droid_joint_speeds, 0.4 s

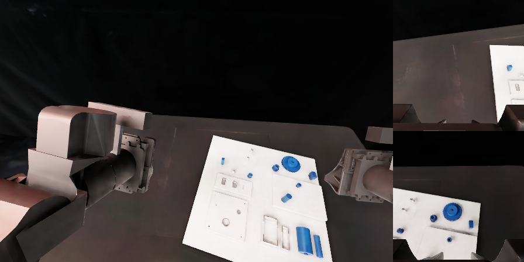R joints -7 79 64 -28 -3 -4, 368 -295 161, 73 -5 -68, -6 -100 1, 40. L joints -12 79 72 -38 -1 0, 355 177 194, 70 -14 -70, -20 -98 -1, 37. Camera 192 55 550, 63 0 -78, 4 -100 2

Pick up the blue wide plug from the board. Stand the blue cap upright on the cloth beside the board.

[-0.13, 0.26, -0.09, 0.40, -0.08, -0.05, 0.46, -0.26, 0.24, 0.11, 0.08, -0.07, -0.06, 0.50]
